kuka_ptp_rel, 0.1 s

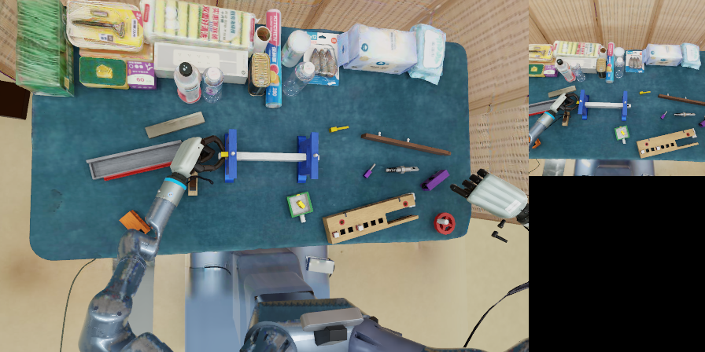R joints 14 -72 87 -30 -31 -98 -131, 345 -428 239, 4 7 -100, 34 94 8, 30, tips -18 96 117, -36 120 140, -40 78 98, -55 78 85, -68 79 71. L joints -32 -93 -10 -55 98 50 -69, 443 187 93, 2 -96 -27, 100 2 2, 14, tips -7 100 111, 12 113 144, 17 79 86, 33 80 75, 51 81 70. Camera 352 246 948, 4 -20 -98, -1 -98 20

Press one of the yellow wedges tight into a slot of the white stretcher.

R: GRIP(36.1)
L: PTP_REL {A1 0.07, A2 -0.16, A3 -0.03, A4 0.22, A5 0.09, A6 0.32, A7 0.07}
L: GRIP(36.3)
